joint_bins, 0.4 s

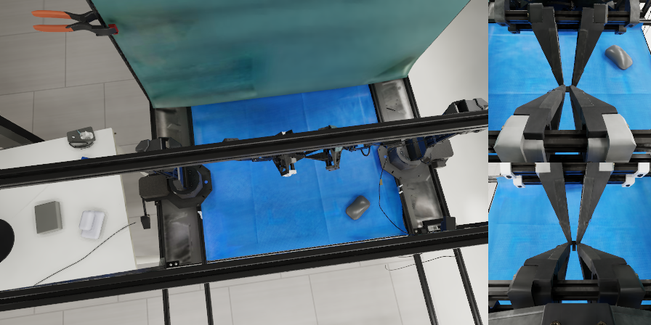R joints 1 -12 31 -4 12 4, 0 -9 260, 0 85 -53, 100 0 0, 4. L joints 0 -13 33 -4 10 4, 0 13 264, -1 -87 -50, -100 0 1, 3. Camera -309 268 1396, 26 -4 -96, -13 -99 0

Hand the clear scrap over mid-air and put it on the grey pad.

128 128 128 128 128 128 0 128 128 128 128 127 128 75
